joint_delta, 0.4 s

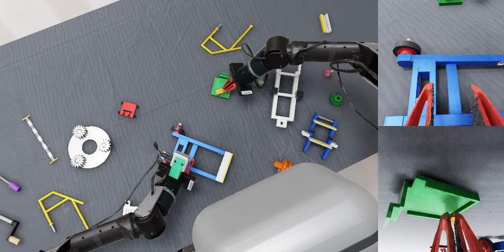R joints 18 136 -84 -6 -50 149, 469 -192 35, 10 47 -88, -98 19 -1, 5. L joints 5 139 -41 87 58 -57, 312 33 72, 47 -64 -60, -78 -62 5, 30. Camera 217 68 923, 21 -10 -97, -44 -90 0

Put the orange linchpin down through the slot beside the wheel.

R529499509527497487495 L507432512535406483501
